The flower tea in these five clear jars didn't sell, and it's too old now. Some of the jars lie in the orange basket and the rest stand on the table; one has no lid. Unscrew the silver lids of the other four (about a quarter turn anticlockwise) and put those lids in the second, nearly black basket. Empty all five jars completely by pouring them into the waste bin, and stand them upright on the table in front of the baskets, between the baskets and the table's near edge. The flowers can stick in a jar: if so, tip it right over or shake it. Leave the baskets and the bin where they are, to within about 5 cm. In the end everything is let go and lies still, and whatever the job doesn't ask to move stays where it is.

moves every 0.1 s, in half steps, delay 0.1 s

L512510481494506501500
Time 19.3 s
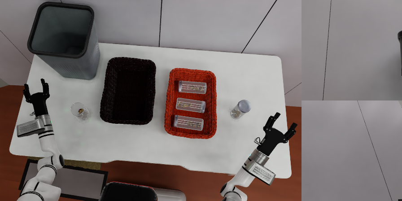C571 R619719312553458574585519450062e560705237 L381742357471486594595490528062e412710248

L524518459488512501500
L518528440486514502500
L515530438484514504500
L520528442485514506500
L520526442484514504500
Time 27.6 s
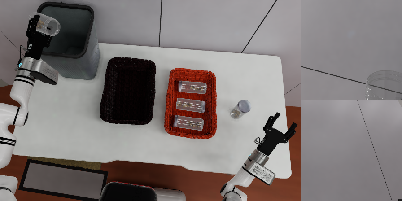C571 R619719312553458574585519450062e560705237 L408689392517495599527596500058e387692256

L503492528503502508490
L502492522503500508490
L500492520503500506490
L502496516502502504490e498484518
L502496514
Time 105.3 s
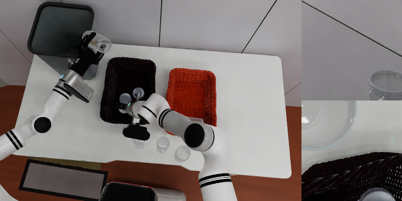C571 R471765336466589529407463506054e531658282 L453690376545502589543587476051e379673266

R491544487494502503490 L436480537508488515490
R495526492496502500514 L435486535508488515490
R497512490496500500510 L435494535505490513490
R499504494498500500507 L435496535505490513490
R500504496 L431500534505488513490
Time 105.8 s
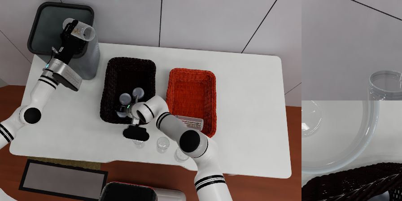C571 R470770335465590527408462507061e529666280 L439687384537502593535592484051e378669267

R500504496 L433502533505488513490
R498504496 L433502533505488513490
L435504533503490512490
L441504533503490512490
L464502520503494508490
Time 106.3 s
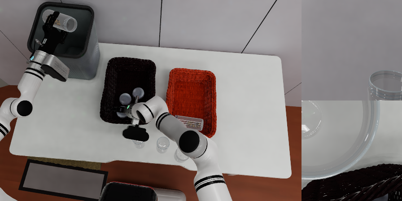C571 R470770334465590527408462508061e529666279 L420687394525501597525597492051e378669267

L473502515503496506490
L468502518505494508490
L466502518503494508490
L477502513503496506490
L481500510
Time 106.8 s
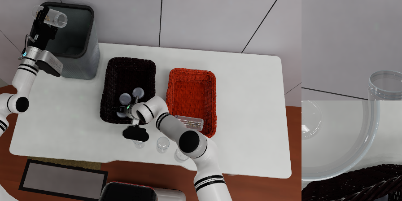C571 R470771334465590527408462508061e529666279 L413688397521500598521598495051e380670268

L483502510502496504490
L485498510503496506490
L489500507
L487500507500498504490
L485498508503498506490
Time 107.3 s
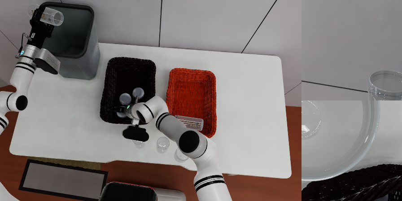C571 R470771334465590527408462508061e529666279 L409688400519500598518598496051e381670270

L487498507
L492498505
L496496502509498541490
L498496500515498579490
L500502498515500583490
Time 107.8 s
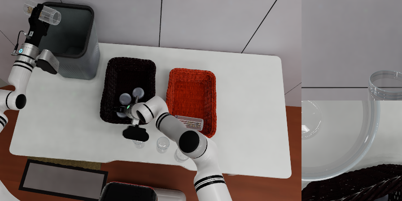C571 R470771334465590527408462508061e529666279 L407687401518499598487599503051e381670270

L500504498515500585490
L498502500515498587490
L498502500515498583490
L500506498515500583490
L498504498515500587490
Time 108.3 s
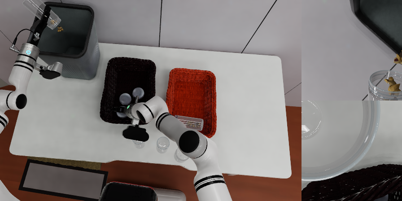C571 R470771334465590527408462508061e529666279 L408688401518499598419556516051e381670270

L498502498516498589490
L498500500515498585490
L500504498507500544490
L498504498501500508490
L498504498491500457490
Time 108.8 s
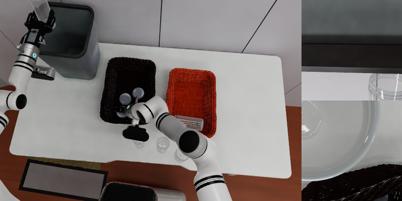C571 R470771334465590527408462508061e529666279 L408688401518499598402504518051e381671270

L498502498484500411490
L500502500481502403490
L498502500481502403490
L496496500484500405490
L498494500483500403490
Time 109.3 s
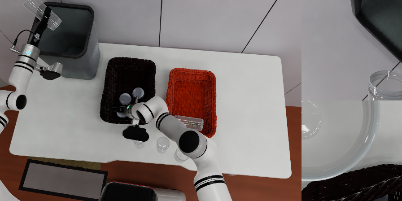C571 R470771334465590527408462508061e529666279 L407688401518500598446583511051e381670270

L500498500490500447490
L500496500499500492490
hold
hold
R504478498 L505500473495502494490
R508458495 L512504446491504487490
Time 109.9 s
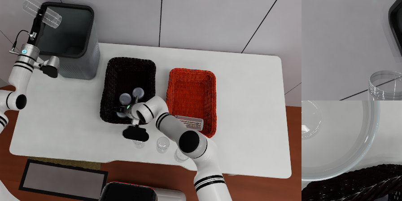C571 R470770333465590526408462509061e529664280 L409687399519500598468594506051e379669268

R519450512498512498500 L509514433486506481490
R528456517494524497500 L507518431486506481490
R533454508489530495500 L507512433488504483490
R537450504487532493500 L509512433488504483490
R543448503489532493500 L509510433488506481490
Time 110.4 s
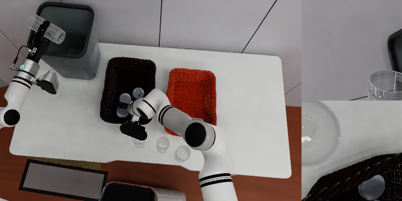C571 R477758334474593524412467532061e532652283 L413690382526507596485599497051e372667256

R546450501487534495500 L507512433486506481490
R552456498487534495500 L509520431486506485490
R556462498487536495500 L511520432486506483490
R564474493488534497500 L513524432486506483490
R568482495490536497500 L513526434486506483490
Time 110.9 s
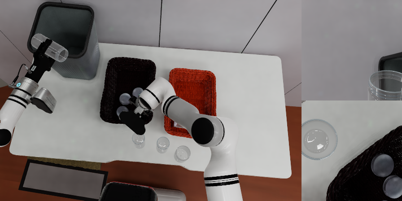C571 R491749332484597519426475563061e535641283 L417693365533512593502599486051e367664243

R574492494488536497500 L515532434484506482490
R572496492488534499500 L517534436484506482490
R574502492488534499500 L517536438484506482490
R571506490488532499500 L518536440486506481490
R571510490490534499500 L520536444488506481490
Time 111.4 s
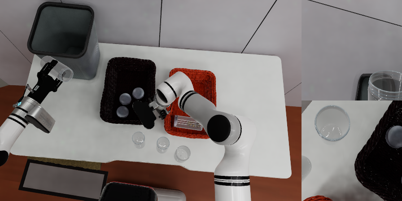C571 R509749329490599512450485585061e543638283 L423701349542518589521593471051e366662234

R574510492490534499500 L522536447486508481490
R571512490490532499500 L523536449486506481490
R571514490490532499500 L523534453486506483490
R571516488490532499500 L525540451484504480490
R571516490490532499500 L525540453486504481490
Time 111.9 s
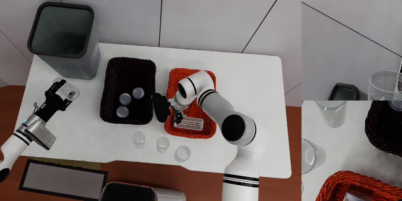C571 R527753326493600505477494597061e552640283 L429711335550522584536583457051e365659232

R571516488490532499500 L527540453484504480490
R571516488490532499500 L527542455484502482490
R571510486488532499500 L529540457484502482490
R571506486488534499500 L531544456482502480490
R555506486492526499500 L530544459484502482490
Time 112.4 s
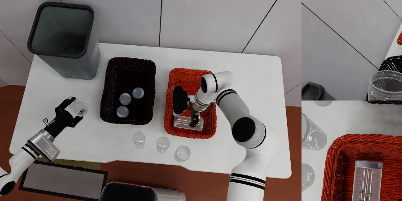C571 R544756323494600496506504600061e558645282 L437723323556526579548567443051e366662232

R541508488494518499500 L532542460484500480490
R519504494496510500500 L534542460482500480490
R508502497 L536542462482500482490
L536544464484502482490
L538546464484502480490
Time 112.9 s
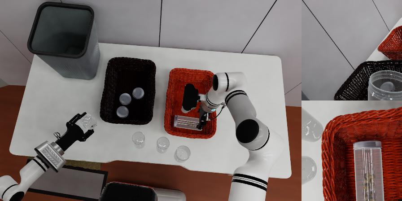C571 R550757321494600494515507599061e560647281 L445735312561528574558547434051e368669232

L539546470484502482490
L541544471484500482490
L544546475484502482490e521546504
L548548479484502480490
L548550483486502481490
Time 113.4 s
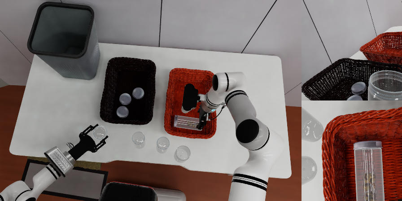C571 R549757321494600494515507599061e560647281 L455748305567529569564525427051e372679234

L551546484486502481490
L533524492493502489490
L532518495493502489490
L534524494491502487490
L537526492491504489490
